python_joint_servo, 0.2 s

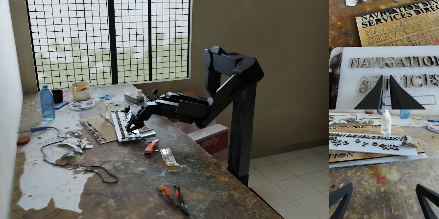R joints 2 6 -3 -112 -6 0 42, 441 -244 43, 93 -1 -37, -1 -100 1, 99. L joints 55 -6 -63 64 49 41 -47, 640 14 32, 69 -11 -72, -14 -99 1, 10. Camera 1046 1679 777, -33 -88 -34, -94 35 0
right.servo_j([0.036, 0.109, -0.047, -1.957, -0.112, 0.005, 0.733])
right.gripper.move(0.099)
left.servo_j([0.951, -0.103, -1.097, 1.109, 0.850, 0.714, -0.826])
left.gripper.move(0.010)

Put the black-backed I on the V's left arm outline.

left.servo_j([0.954, -0.101, -1.096, 1.110, 0.847, 0.717, -0.822])
left.gripper.move(0.000)
